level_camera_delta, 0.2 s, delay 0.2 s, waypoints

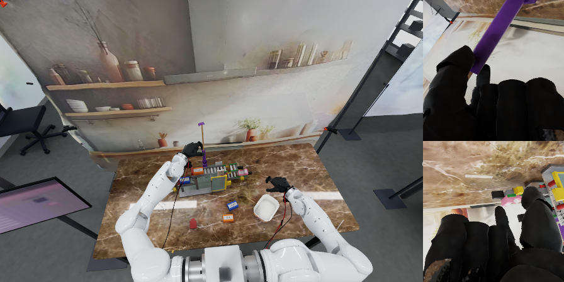R 331 1082 566, -81 57 12, -11 5 -99, 37, tips 2 -118 210, 12 -168 195, -24 -127 100, -12 -129 91, 9 -120 82. L -69 910 717, 89 42 15, -16 0 99, 18, tips -19 129 201, -11 149 190, -28 125 101, -16 122 93, 2 118 86. Camera 1237, -2 75 66, 100 2 0

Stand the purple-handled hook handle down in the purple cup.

R522510509494500500503t500500500i500500500 L499501500500500500482t500500500
